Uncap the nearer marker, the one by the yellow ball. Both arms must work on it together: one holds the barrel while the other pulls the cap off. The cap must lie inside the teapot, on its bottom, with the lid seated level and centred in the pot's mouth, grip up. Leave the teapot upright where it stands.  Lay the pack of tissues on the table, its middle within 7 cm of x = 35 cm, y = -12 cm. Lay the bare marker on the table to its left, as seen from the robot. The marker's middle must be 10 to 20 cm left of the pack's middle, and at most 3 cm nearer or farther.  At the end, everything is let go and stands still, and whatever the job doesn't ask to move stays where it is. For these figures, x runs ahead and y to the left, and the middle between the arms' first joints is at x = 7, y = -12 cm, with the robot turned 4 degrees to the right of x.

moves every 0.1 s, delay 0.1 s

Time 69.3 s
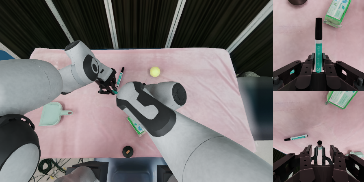C568 R495673313452583527451500413040e552551214 L474691326537590479451499413015e439558249

R492506507
R492505506
R493505506
R496504505
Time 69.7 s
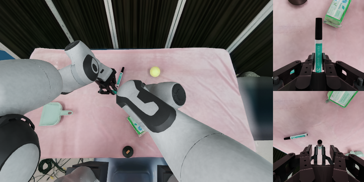C568 R494674314451582528451500413040e551551216 L474691326537590479451499413015e439558249

R498503503
hold
hold
R501498499
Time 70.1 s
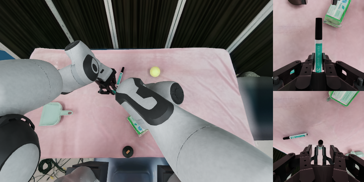C568 R493675315450582528452500412040e551551218 L474691326537590479451499413015e439558249

R501497499
R501498499
R501498499
R501498499
R501498499
R501498499
R501498499
R498502500
R495507502
R490516505
R484525509
R482529510
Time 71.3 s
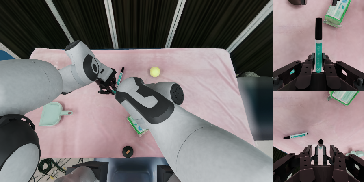C568 R492676315450581529451501413040e550552220 L474691326537590479451499413015e439558249

R482530511
R486524509
R490517508
R493510506
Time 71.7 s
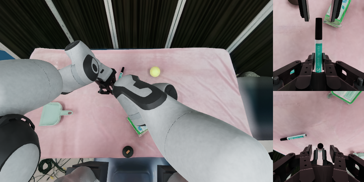C568 R489681317450582528451500413040e548553226 L474691326537590479451499413015e439558249

R494506504
R495505503499500500460
R495505502499500500460
R496505502499500500464
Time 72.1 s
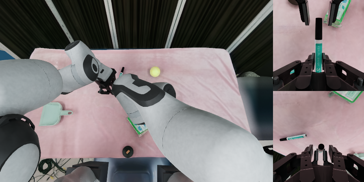C568 R488682318450582528452500413026e547554228 L474691326537590479451499413015e439558249

R497505502499500500474
R499504501500500500484
R500503501500500500485 L502499499
R501503500500500499485 L503499499
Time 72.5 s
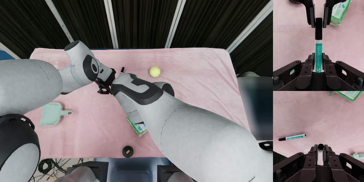C568 R487683318450582528452500412015e547554229 L473692326537591479452500412015e439558249

R501502500500500499485 L503499498
R501502500 L503499498
R501502500 L503499498
R501502500 L503499498
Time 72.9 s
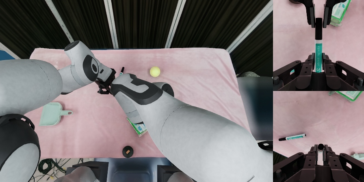C568 R487683318450582528452500412015e547554229 L473692326537591479451500413015e439558249

R501502500 L503499498
R505500498 L503499498
R509498496 L503499498
R514495493 L503499498
R519492490 L503499499
R525488487 L502499499
R531484483
R537480480 L497499501
R543476477 L493499503
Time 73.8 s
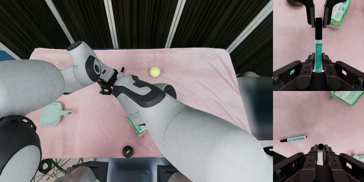C568 R491682316451582528452501412015e548553226 L477691325537590478451499413015e440558248

R552479478498498498490 L489501505
R560483479497496494490 L484503507
R568490482496493489490 L481506508
R572499486495492486490 L483505505
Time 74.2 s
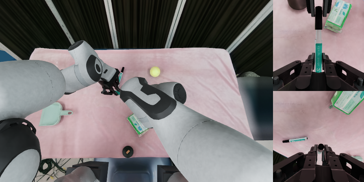C568 R500678313452584524458502409015e551552219 L478690325538590478452499412015e440558248

R567505490495494486490 L485505503
R558507488493493488490 L488505498502504502490
R550506487492491488490 L493505494503506503490
R541504486492491489490 L498504492503505503490
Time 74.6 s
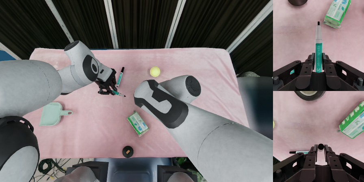C568 R519681315464591519466506406015e554551217 L473691325537590478451499413015e439558247

R543505487492491488490 L499504484506508505490
R546506488492491486490 L498503476508512507490
R543506489492492487490 L499502474509512507490
R545508490492492487490 L500501469511514508490
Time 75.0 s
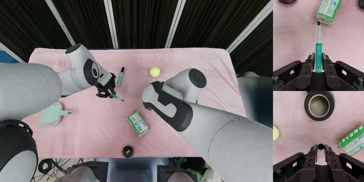C568 R531683315475596513477507403015e555551218 L471693319531592478443499418015e439557245

R547509491492491486490 L499501466512516509490
R542508492492493487490 L498501469512514508490
R538516492491493486490 L497501465513516509490
R533523492491492484490 L495502461514518509490
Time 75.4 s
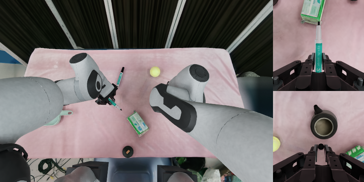C568 R542686315487599508487506401015e557552222 L470695310521596481431501427015e441554236

R524524491492493486490 L494503457515521511490
R516523491493495489490 L494503454516522511490
R510514493495498493490 L495507457516522511490
R509506494497500495490 L496510462516523511490
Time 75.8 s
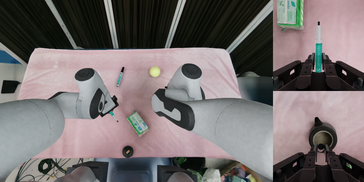C568 R546694314497600501496501400015e558553228 L468697297507599489417500444015e442552227

R509500495498502496490 L497516472513516507490
R509497495499502496490 L500519482509509504490
R509496494499502496490 L502519490506503501490
R509497493499502497490 L504518495505501500490
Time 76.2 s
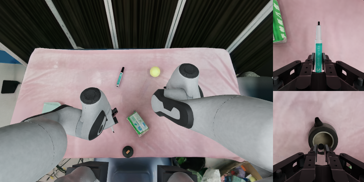C568 R546695315498600501497501400015e558553230 L465702288500600496410498457015e443551222

R508497493499502497490 L507517499504500500490
R507497493499502498490 L508515500503499500490
R504497493 L508514502
R502497493 L508514503502499499490
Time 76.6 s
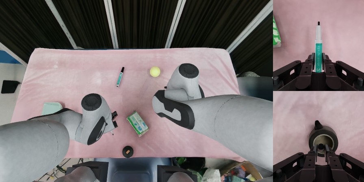C568 R548695315500600501495501400015e558553229 L465706287499600497409498458015e443551226

R501496494 L507514504503499499490
R500497495 L507514505502498498490
R500497497 L508512505502498498490
L508509505502498498490
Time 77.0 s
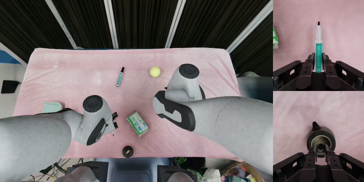C568 R549694313500600500495500400015e558553228 L465709286499600498409498458015e443552229

L508506506502498499490
L508504506503498499490
L508503507503498498490
R499502501 L508503507503498498490
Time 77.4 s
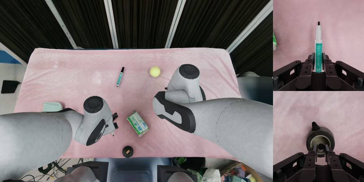C568 R549693313501600500495500400015e558553227 L465710287499600498410498457015e443553232

R499502501 L507503505
R499502501 L505503503
R499502501 L504501502
R499502501 L502500502
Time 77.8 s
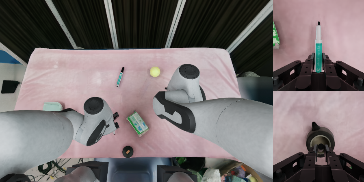C568 R549693313501600500495500400015e558553227 L466711287500600500410500456015e443553233

R499502501 L501499502
R499502501
R499502501
R499502501
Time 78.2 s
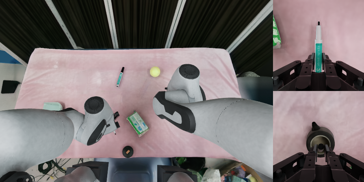C568 R549693313501600500495500400015e558553227 L467711288500600500410500456015e443553234

hold
hold
hold
R499500502
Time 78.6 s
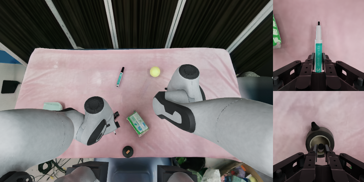C568 R549694313501600500495500400015e558553228 L467711288500600500410500456015e443553234

R499499502
R499499503
R499506504 L499504499
R499513504 L499507499
R498520504 L499512499
R498525504 L499515500
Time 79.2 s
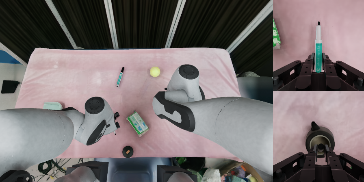C568 R548695313500600499495499400015e558553229 L467711288499600500410500457015e443553235

R497526504 L499516501
R497526504 L500516502
R499521503 L502514502
R500516502 L504512502
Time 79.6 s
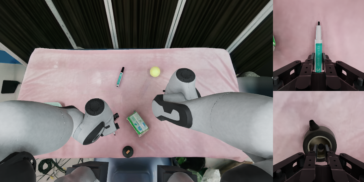C568 R547703313500600499494499400015e559555236 L466715287499600500410499457015e443555240

R501510503 L504508502
R502504503 L504505503
R503501504 L503503503
R503500504 L503503503
